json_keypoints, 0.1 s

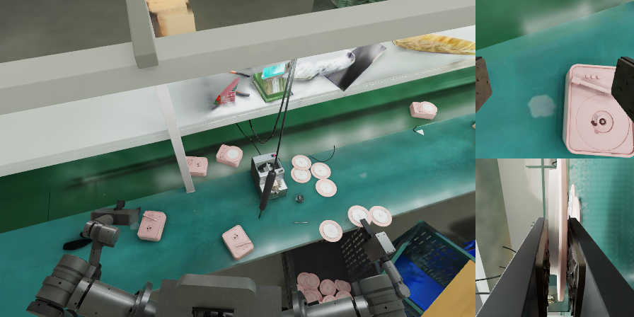R 423 -587 55, 94 35 0, 0 0 -100, 8. L 377 441 155, 59 0 -80, 1 -100 1, 78. Camera -98 -49 1263, 57 3 -82, 6 -100 0
{"right": {"points": [310.4, -628.0, 55.1, 423.0, -586.6, 68.9, 422.9, -586.5, 41.2]}, "left": {"points": [306.0, 440.8, 251.7, 377.5, 391.6, 155.5, 377.0, 489.6, 154.8]}}

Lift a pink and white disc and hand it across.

{"right": {"points": [311.4, -624.6, 57.2, 423.5, -581.8, 69.8, 423.4, -581.7, 44.3]}, "left": {"points": [306.1, 440.7, 251.8, 377.5, 391.6, 155.4, 377.0, 489.6, 154.9]}}
